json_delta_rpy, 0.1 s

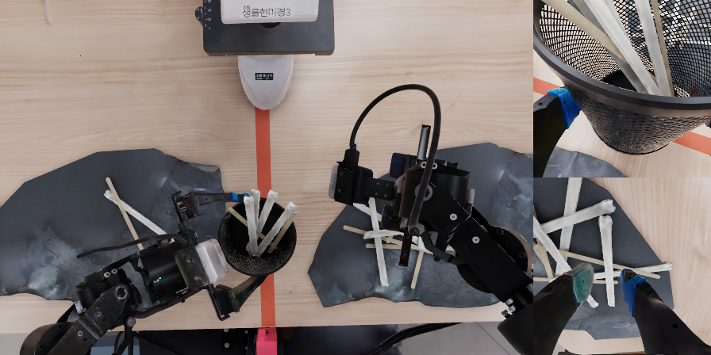R 275 -191 52, -3 -13 -99, 98 -20 0, 23. L 237 6 84, 32 -88 -35, -94 -34 0, 85. Camera 299 -10 706, 1 0 -100, -4 -100 0

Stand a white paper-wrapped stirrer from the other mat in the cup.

{"right": {"position": {"x": 1.0, "y": 0.4, "z": -4.6}}, "left": {"grip": 0.48}}
